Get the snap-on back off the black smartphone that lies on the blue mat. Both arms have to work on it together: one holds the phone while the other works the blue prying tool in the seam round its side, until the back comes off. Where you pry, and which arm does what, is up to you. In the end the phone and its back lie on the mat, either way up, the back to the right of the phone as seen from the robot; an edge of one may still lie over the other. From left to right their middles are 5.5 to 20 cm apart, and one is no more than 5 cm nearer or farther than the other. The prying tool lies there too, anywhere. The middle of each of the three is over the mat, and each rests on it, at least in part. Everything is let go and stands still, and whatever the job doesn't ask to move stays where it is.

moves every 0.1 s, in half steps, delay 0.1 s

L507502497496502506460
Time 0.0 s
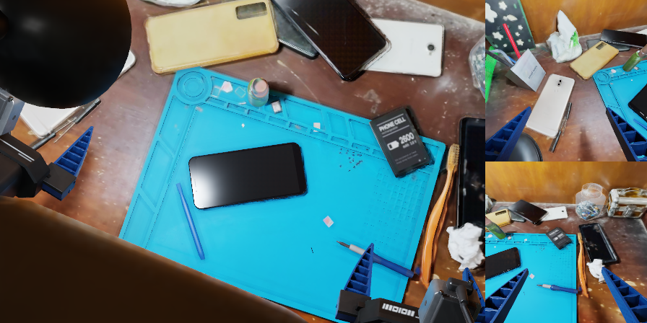C579 R546688256520559578597500475101e546619142 L443690298540559571586503449101e370622209

L516504496494504511460
L541506491489514526460
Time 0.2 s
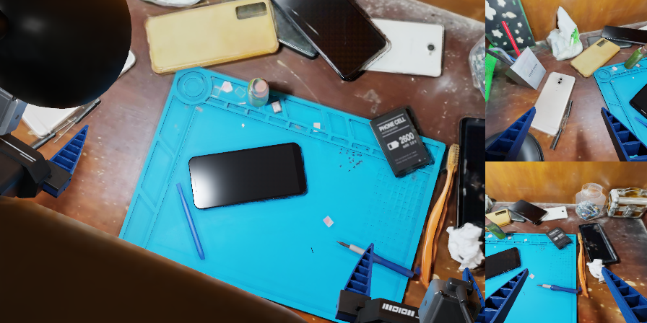C579 R546688256520559578597500475101e546619142 L444690298538562569585506448069e370624212

L556510483483524541467
L572508481485536544480
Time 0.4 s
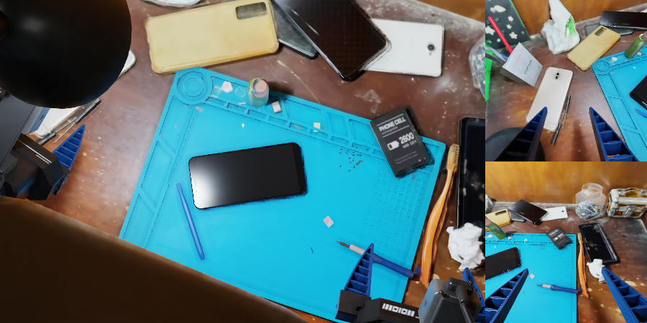C579 R546688256520559578597500475101e546619142 L448693296531572562579516441044e372630221

L574512480484544549492
L573516478484552549500
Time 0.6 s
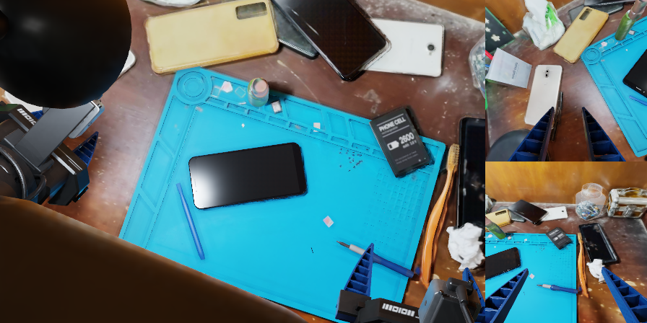C579 R546688256520559578597500475101e546619142 L454695293525582552565525429037e378639233

L571516479486558546500
L563520476488562546500
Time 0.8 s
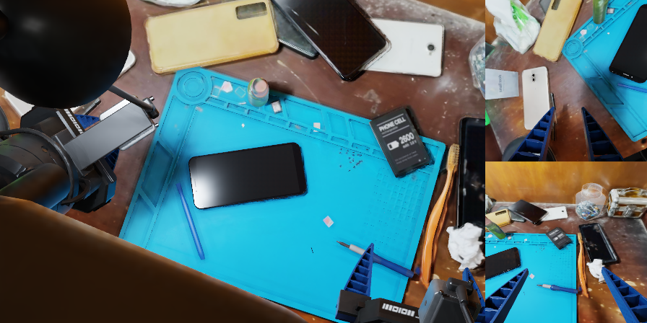C579 R546688256520559578597500475101e546619142 L460697290520589542544530416036e387645245

L561520474487566544500
L555522470487572539500
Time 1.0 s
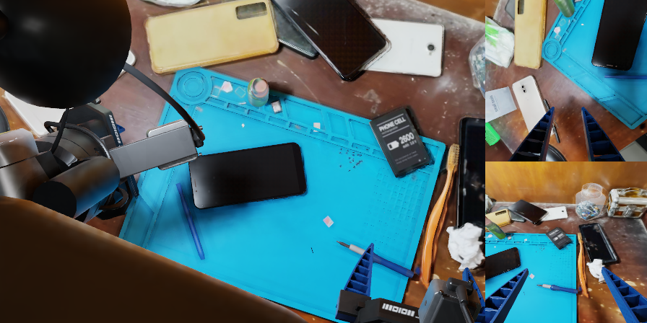C579 R546688256520559578597500475101e546619142 L466700287514593533517531406036e396648254

L552524469487574537500
L545528466487578533500
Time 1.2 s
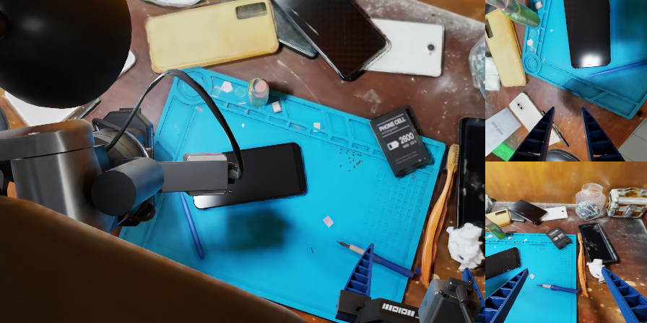C579 R546688256520559578597500475101e546619142 L471703283508597525487526404036e405649262

L545528466486582529500
L535530463487584527500e560472573
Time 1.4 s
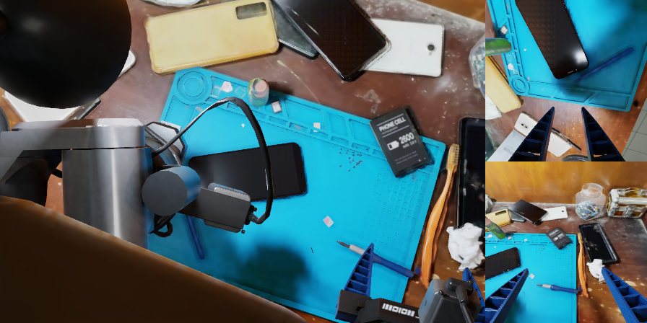C579 R546688256520559578597500475101e546619142 L475706279504598517457517412036e411647269

L535530463488586524500e560466571
L523530470493586520500
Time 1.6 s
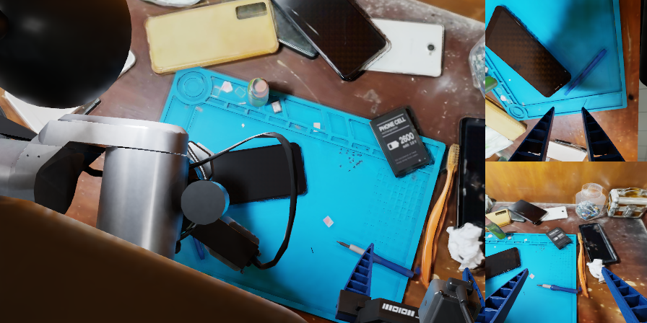C579 R546688256520559578597500475101e546619142 L479709275500599511430508429036e417645275

L519528467492580514500
L509520473495558508500
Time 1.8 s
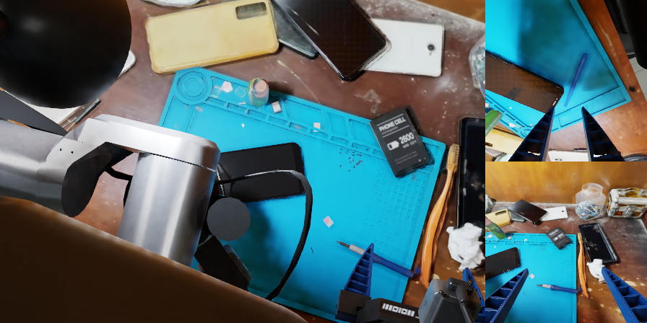C579 R546688256520559578597500475101e546619142 L481712272498600509412502453036e421643278

L505512485498536505500e524468540
L502506493499516503500e516472535
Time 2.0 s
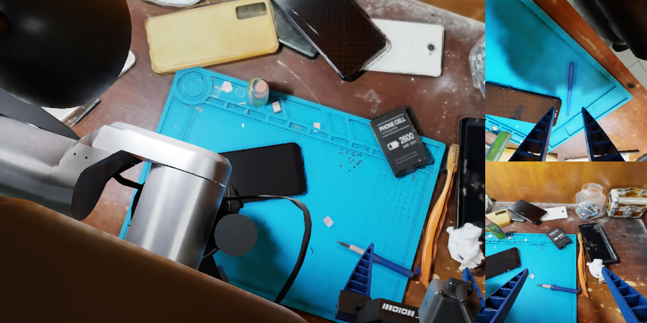C579 R546688256520559578597500475101e546619142 L482713269498600507406500465036e423640281

L497502508503506501500
L497502503
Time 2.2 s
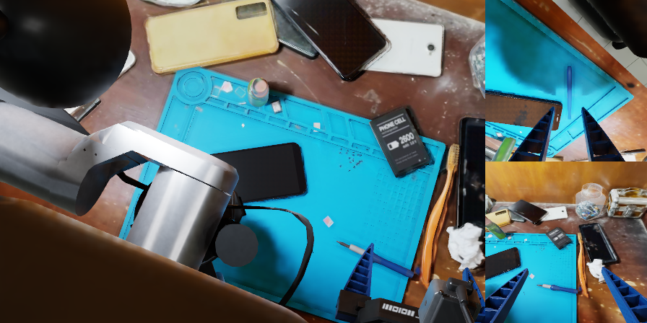C579 R546688256520559578597500475101e546619142 L482713269497600508406500467036e424639283

hold
hold
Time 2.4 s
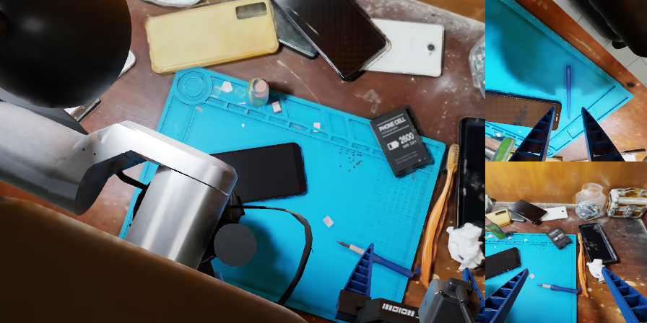C579 R546688256520559578597500475101e546619142 L481713269497600508406500467036e424639283

hold
L498512501500500500483
L499522503500500500483
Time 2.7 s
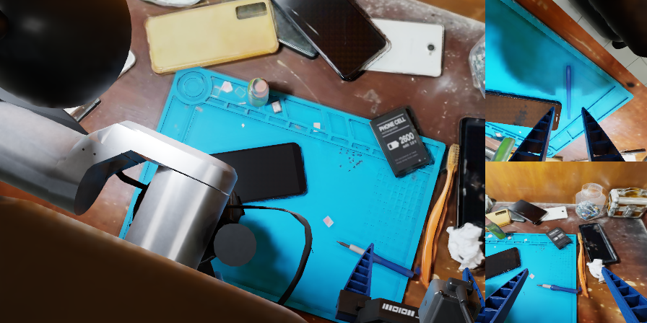C579 R546688256520559578597500475101e546619142 L482714270498600508406501467029e424639283

L496528501501500502490e509488512
L497528499e513486517
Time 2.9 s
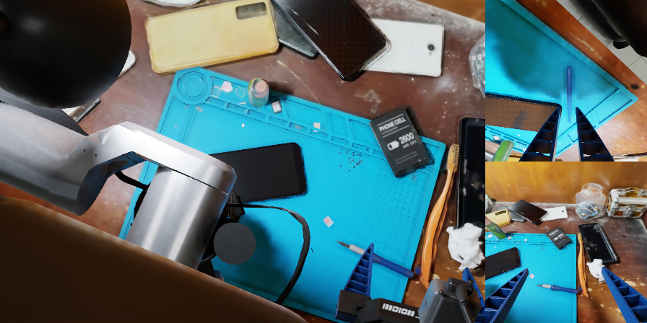C579 R546688256520559578597500475101e546619142 L481717269498600508406500467020e424638284

L497522503
L496520501
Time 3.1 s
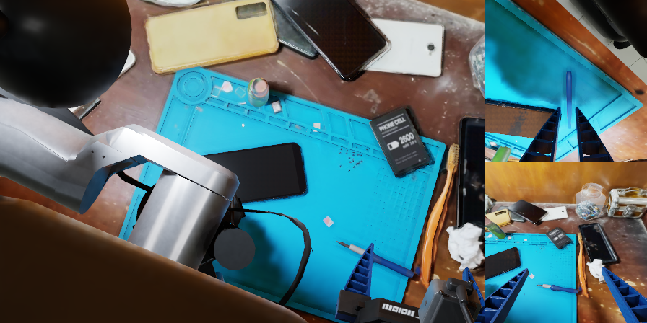C579 R546688256520559578597500475101e546619142 L481719270497600508405500467019e425637285

L500514500
L499510498e507492508
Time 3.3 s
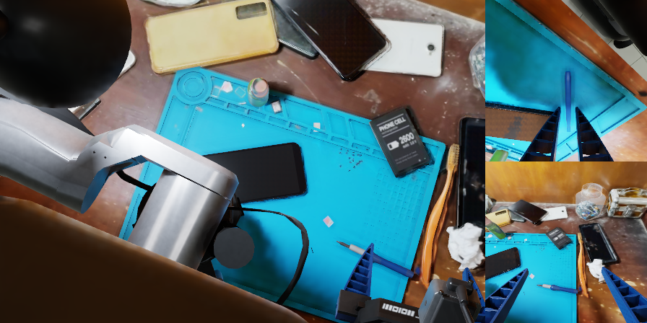C579 R546688256520559578597500475101e546619142 L481721270497600509406500467019e426637285

L501504497500500500481e505490509
L501504497499500498481
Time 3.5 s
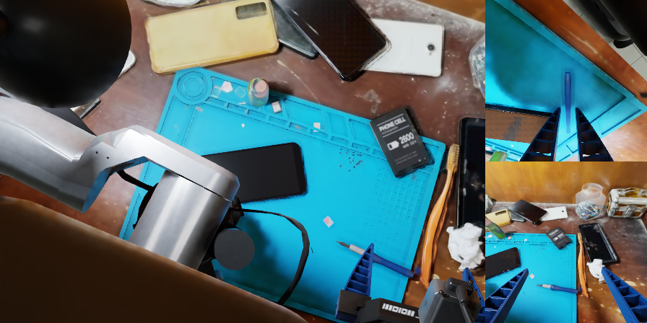C579 R546688256520559578597500475101e546619142 L481721270497600509406500467009e426636286

L499500498500500500492
L496498500
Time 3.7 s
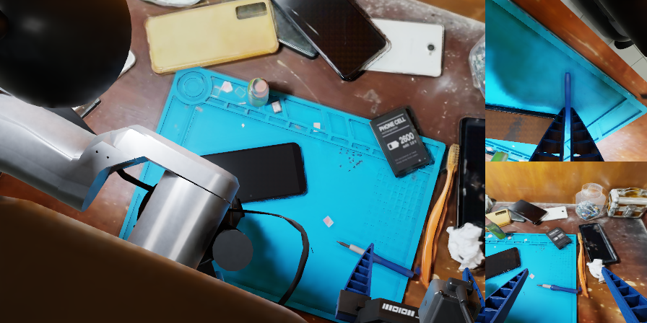C579 R546688256520559578597500475101e546619142 L481721270498600508406501467006e426636286

hold
hold
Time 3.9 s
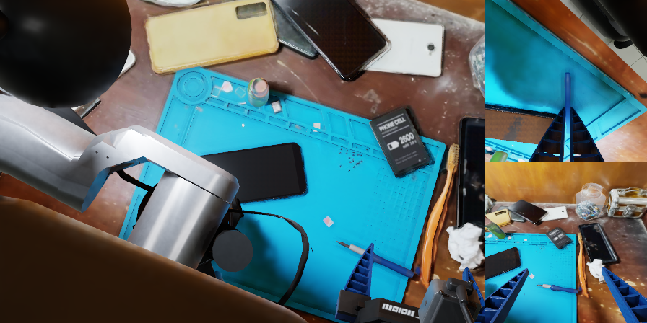C579 R546688256520559578597500475101e546619142 L481721270497600509406500467006e426636286

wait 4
R496502506499498498490 L500486500500496500496
R493502509499496496490 L500472500499490498496
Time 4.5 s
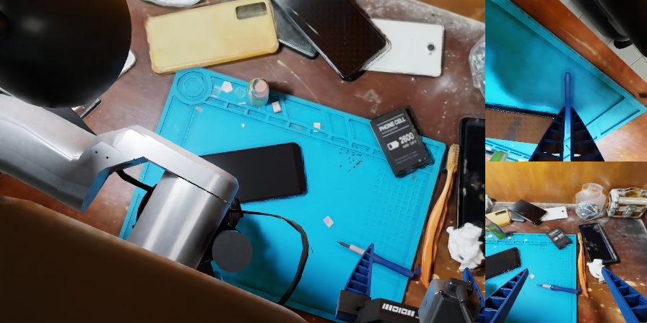C579 R546688256520559578597500475098e547619143 L480720270497600509406500466006e426636286

R483506522493490492494 L505472507500466496496
R475512531487484488500 L503480514500444494496
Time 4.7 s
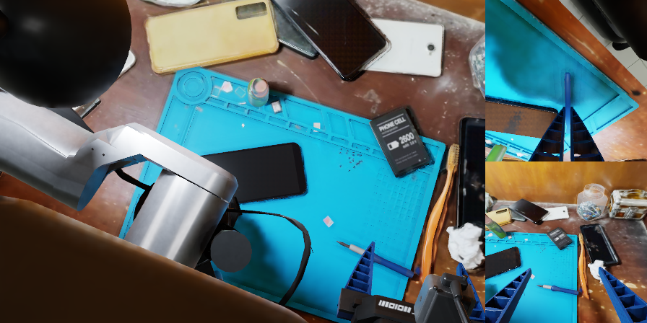C579 R545689257520561577597496478092e549621145 L480717270497600508410501456006e425636286

R465510543485474484500 L502492521499428492496
R460512547481468479500 L499498530499416492496e482508492
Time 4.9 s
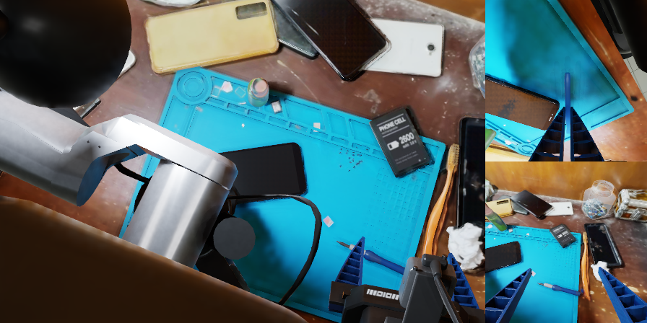C579 R542691260517564575599490487092e553625151 L481716272498600507424503435006e423637285

R459514550477464479500 L497500536500412494496e484506491
R457514551477460479500 L497500537500414494496
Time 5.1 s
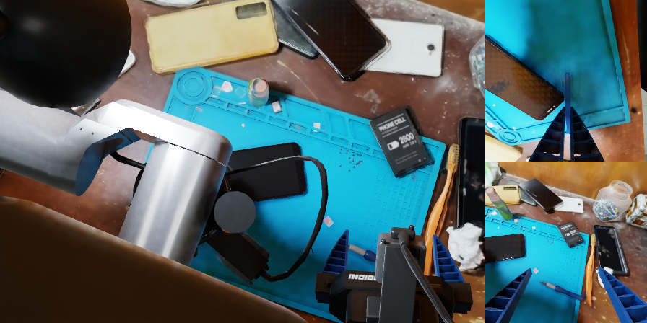C579 R537693264513571570598482500092e558629160 L480716275498600507449505414006e421638284

R460512547477456479500 L497500537500412494496
R461516543476456481500 L497500537500412494496
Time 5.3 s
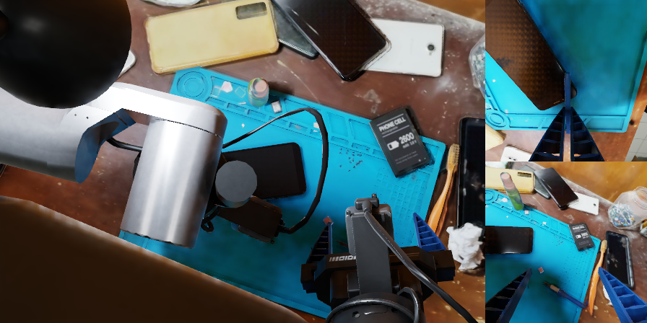C579 R533695268508576564595475518092e563633170 L480716279498600506479506402006e420639282

R461516543476454481500 L498500535500412494496
R459516544476450483500 L500502532498412494496
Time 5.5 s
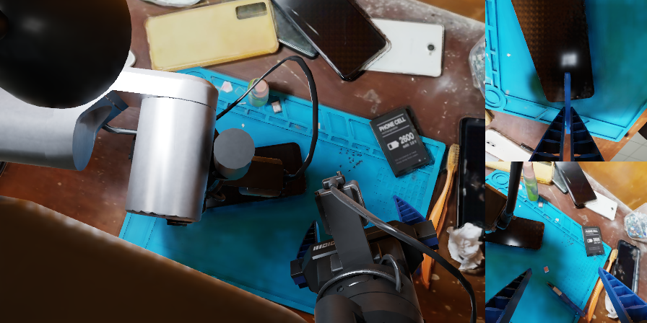C579 R528699272501583555587472541092e567635183 L479716284498600505520506402006e418642280

R456518543477446485500 L498502533498412494496e495506493
R459518539478446487500 L498500535500412494496e494502496
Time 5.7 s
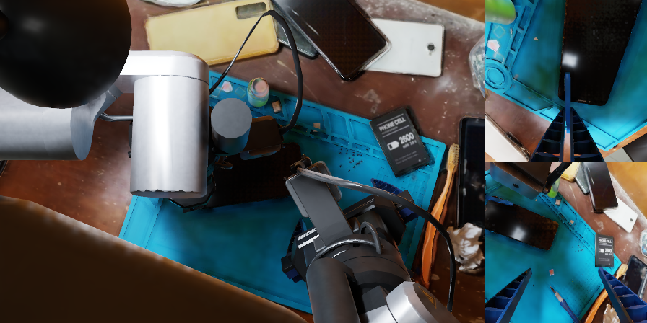C579 R524700274496587549579472555092e569635192 L479716286498600504543505410006e418642279

R458518535477444492500 L498498539500414496496
R457520534478442493500 L497500537499414496496
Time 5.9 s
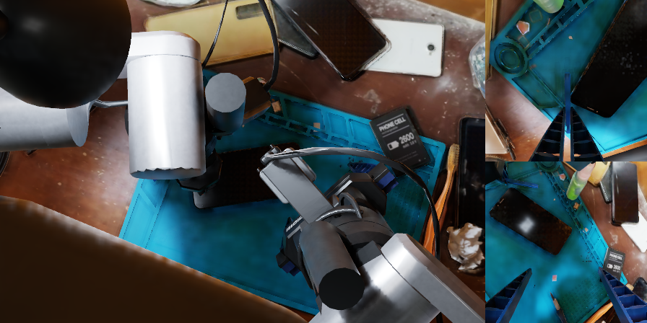C579 R519703276490592539565476573092e570634202 L479716290499600504569504428006e417643278

R459520533480440497500 L500500532499414496496
R456520530479438502500 L498500535499412496496
